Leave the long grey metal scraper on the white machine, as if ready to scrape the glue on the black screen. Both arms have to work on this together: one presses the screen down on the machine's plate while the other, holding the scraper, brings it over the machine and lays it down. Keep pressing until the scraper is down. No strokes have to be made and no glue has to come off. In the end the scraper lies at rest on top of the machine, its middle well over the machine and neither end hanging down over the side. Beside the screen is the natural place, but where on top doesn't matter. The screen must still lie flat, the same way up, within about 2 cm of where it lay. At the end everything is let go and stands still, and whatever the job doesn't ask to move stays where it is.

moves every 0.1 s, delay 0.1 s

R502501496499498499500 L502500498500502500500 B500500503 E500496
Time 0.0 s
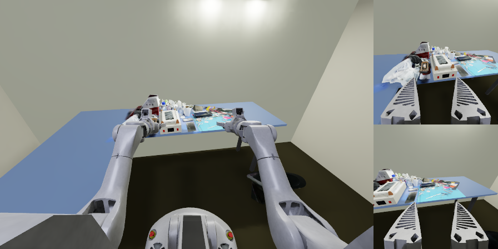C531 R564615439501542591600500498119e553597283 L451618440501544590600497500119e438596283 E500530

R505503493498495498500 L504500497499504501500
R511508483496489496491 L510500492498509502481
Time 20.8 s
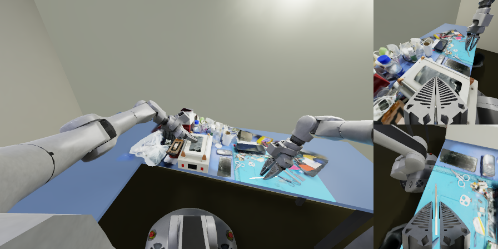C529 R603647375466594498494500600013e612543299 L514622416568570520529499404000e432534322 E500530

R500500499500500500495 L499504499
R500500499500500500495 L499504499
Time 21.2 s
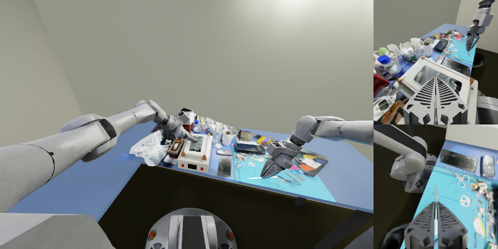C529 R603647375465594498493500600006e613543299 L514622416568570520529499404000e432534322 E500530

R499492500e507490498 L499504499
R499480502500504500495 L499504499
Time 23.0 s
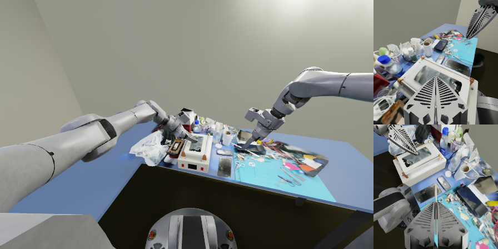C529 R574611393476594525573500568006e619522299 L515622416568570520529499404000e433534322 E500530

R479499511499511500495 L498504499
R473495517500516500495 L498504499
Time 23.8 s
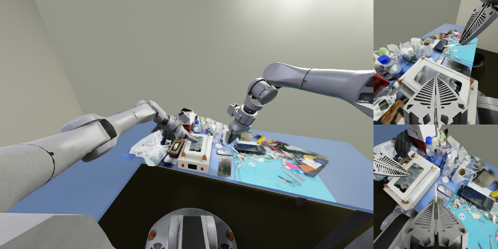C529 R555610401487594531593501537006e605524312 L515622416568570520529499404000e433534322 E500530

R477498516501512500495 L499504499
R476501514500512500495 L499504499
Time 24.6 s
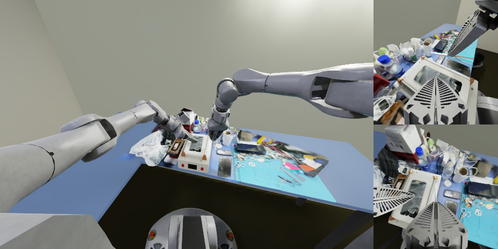C529 R536611411500594533600501500006e588524322 L515622416568570520529499404000e433534322 E500530

R488502507501507500495 L498504499
R487504505500509500495e484491506 L498504499
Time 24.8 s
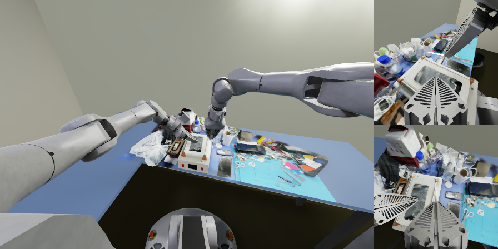C529 R534611413501594534600501495006e585524323 L515622416568570520529499404000e433534322 E500530

R486504505500509501495e483488507 L498504499
R488494512502507501495 L498504499
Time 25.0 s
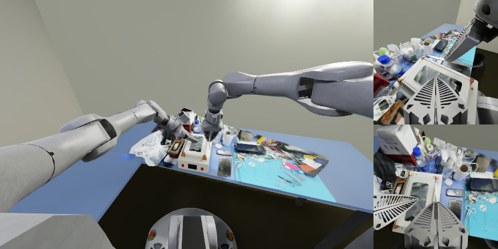C529 R532614412504594533599500488006e582523324 L515622416568570520529499404000e433534322 E500530

R489495510502506501495 L498504499
R493499506501505500495 L498504499
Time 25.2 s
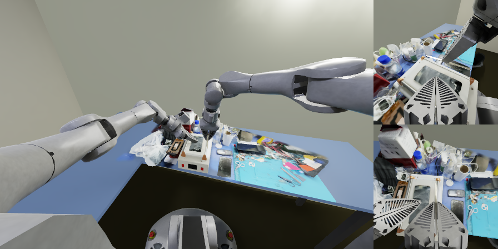C529 R529613414505594534599501484006e579522324 L515622416568570520529499404000e433534322 E500530

R493501504500505500495e489492504 L499504499
R493502503500505501495e489491504 L498504499
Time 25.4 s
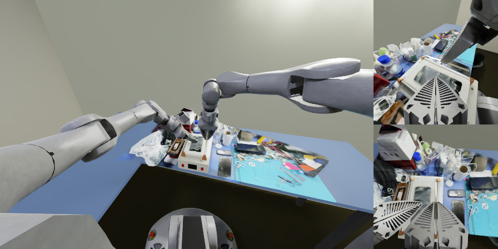C529 R528614413506594533598500481006e577522325 L515622416568570520529499404000e433534322 E500530

R491495509502504501495 L498504499
R493496507501503501495 L498504499
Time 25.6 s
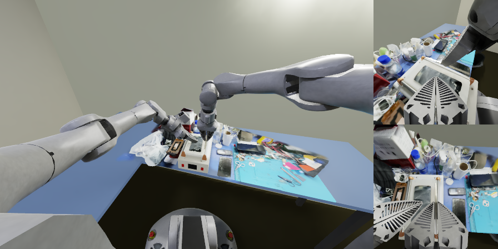C529 R527615414507594533598500478006e576521325 L515622416568570520529499404000e433534322 E500530

R497498504 L498504499
R499499502 L498504499
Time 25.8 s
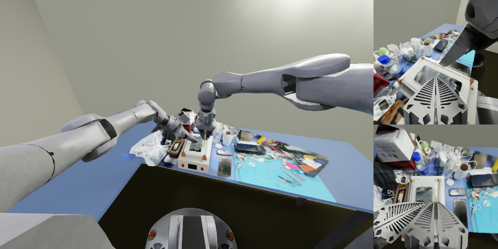C529 R526614415507594533597501477006e574521326 L515622416568570520529499404000e433534322 E500530

R499499502 L498504499
R499499502 L498504499
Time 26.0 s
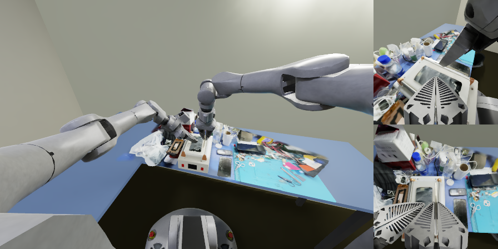C529 R526614415508594533597500476006e574521326 L515622416568570520529499404000e433534322 E500530

L498504499
L498504499
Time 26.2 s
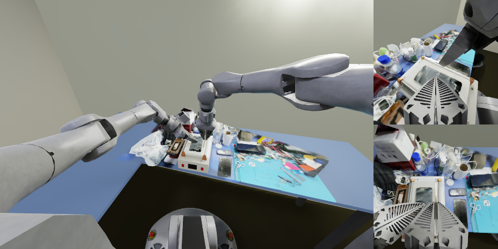C529 R526614415508594533597501476006e574521326 L515622416568570520529499404000e433534322 E500530

L498504499
L499504499
L498504499
L498504499
L498504499
L498504499
L498504499
R500507500 L498504499
R500512500 L499504499
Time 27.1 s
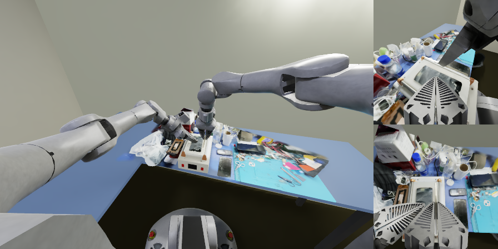C529 R526614415507594533597501476006e574521326 L515622416568570520529499404000e433534322 E500530

R502514500 L498504499
R503509501 L498504499
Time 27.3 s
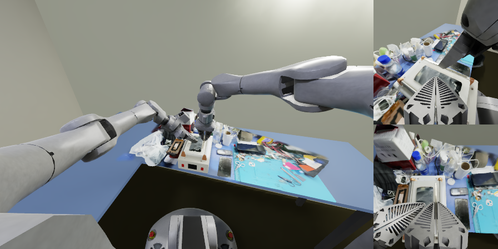C529 R525616415507594533597502476006e574522326 L515622416568570520529499404000e433534322 E500530

R504508501 L498504499
R503508501 L498504499
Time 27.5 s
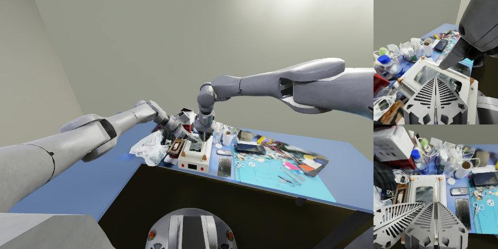C529 R525617415507594533597502476006e573523326 L515622416568570520529499404000e433534322 E500530

R504510500500500498495 L498504499
R504508500e497498501 L498504499
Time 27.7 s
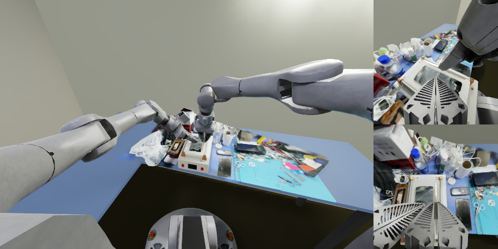C529 R525618415507594533597502475006e573523326 L515622416568570520529499404000e433534322 E500530

R503507500e499496501 L498504499
R501501503 L498504499
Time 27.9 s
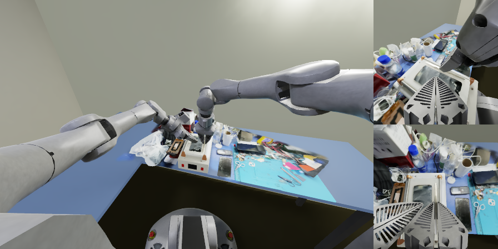C529 R526621414508594533597501475006e572523326 L515622416568570520529499404000e433534322 E500530

R502501502 L498504499
R503501502 L498504499
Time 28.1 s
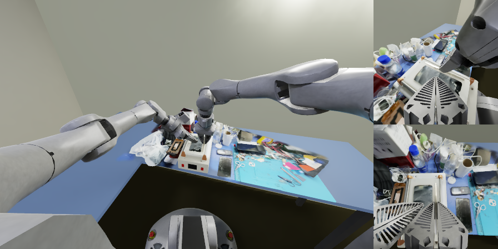C529 R525621415508594533597501475006e572523326 L515622416568570520529499404000e433534322 E500530

R503502501 L498504499
R503503501 L498504499
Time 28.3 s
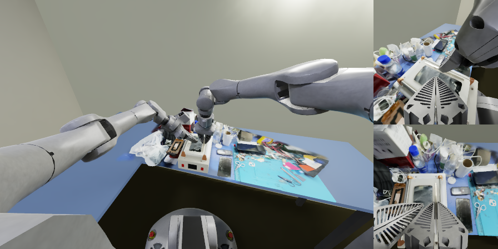C529 R525621415508594533597501475006e572523326 L515622416568570520529499404000e433534322 E500530

R503503500 L498504499
R503503500 L499504499
R503503500 L498504499
R503503500 L498504499
R503502500 L498504499
R502502500 L498504499
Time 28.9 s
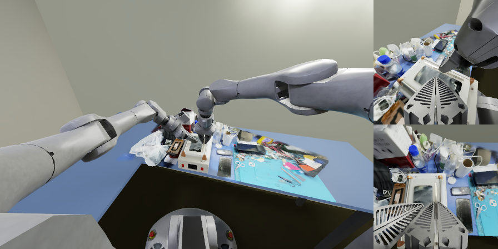C529 R525621415508594533597501475006e572523326 L515622416568570520529499404000e433534322 E500530

R502501500 L498504499
L498504499
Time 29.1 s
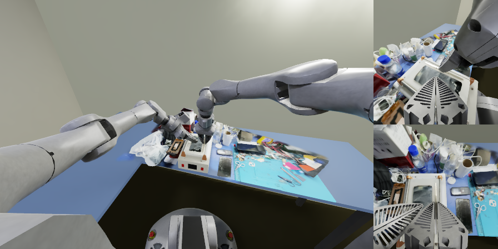C529 R526622415508594533597501475006e572523326 L515622416568570520529499404000e433534322 E500530

L498504499
L498504499
L498504499
L498504499
L498504499
R500500500500499500514 L498504499
R500500500500499500510 L498504499
R500500500500500500508 L498504499
